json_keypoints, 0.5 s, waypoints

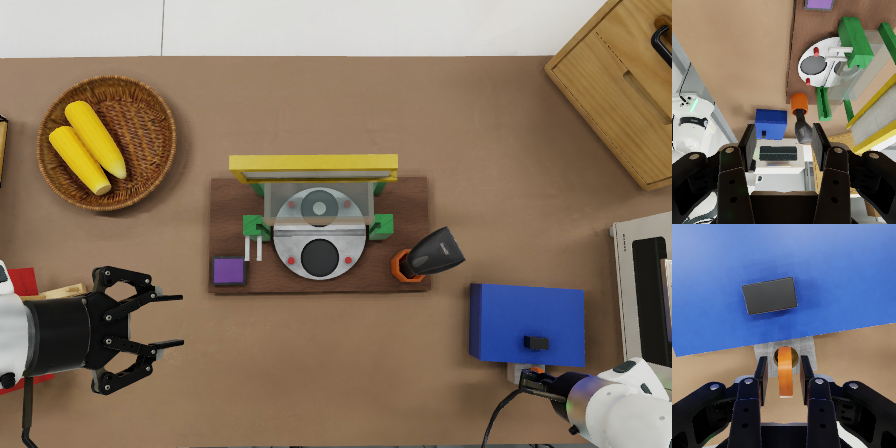R 307 -335 74, 2 3 -100, -24 -97 -3, 30. L 437 225 311, 3 -60 -80, 100 5 0, 53. Camera 484 11 870, 13 1 -99, -1 -100 -1
{"right": {"points": [305.6, -338.0, 194.1, 313.4, -311.0, 74.8, 301.4, -359.1, 73.5]}, "left": {"points": [433.2, 297.4, 406.8, 473.5, 227.1, 311.0, 400.2, 223.6, 310.8]}}

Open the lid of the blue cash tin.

{"right": {"points": [299.1, -339.4, 236.3, 328.6, -308.4, 119.9, 317.7, -369.8, 117.5]}, "left": {"points": [433.4, 296.9, 406.9, 473.1, 226.8, 310.7, 399.7, 223.3, 310.9]}}
